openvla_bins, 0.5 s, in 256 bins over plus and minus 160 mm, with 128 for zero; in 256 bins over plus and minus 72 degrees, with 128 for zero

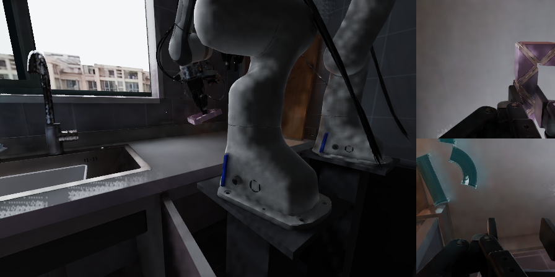R 128 -368 907, -1 98 18, -89 7 -44, 44. L -19 -127 835, 28 90 34, 40 22 -89, 15. Camera 183, 0 -98 -19

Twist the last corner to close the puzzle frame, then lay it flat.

132 128 130 128 128 128 127 129 177 140 120 139 152 1
